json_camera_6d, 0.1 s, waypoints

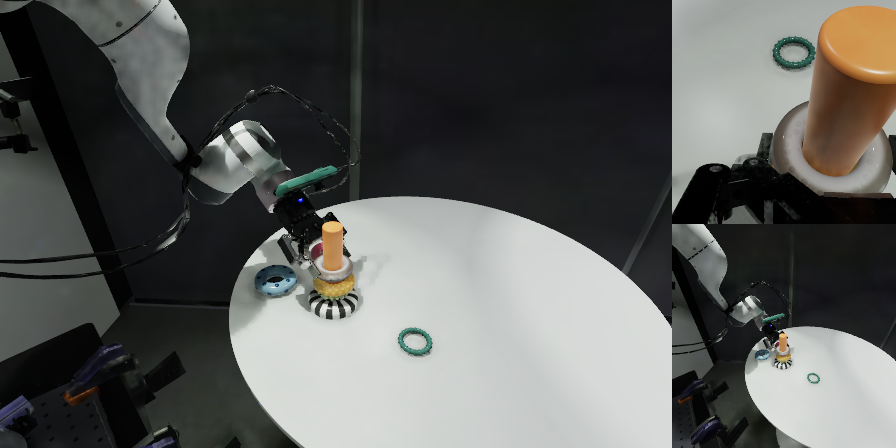R -6 87 699, 57 81 -16, -69 37 -62, 81. Camera 512, -2 -87 -49
{"arm": {"position": [-0.006, 0.087, 0.699], "rotation": [0.445, -0.465, -0.765, -0.690, 0.366, -0.624], "gripper": 0.081}}

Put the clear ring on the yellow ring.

{"arm": {"position": [-0.005, 0.095, 0.705], "rotation": [0.454, -0.464, -0.760, -0.681, 0.369, -0.632], "gripper": 0.041}}
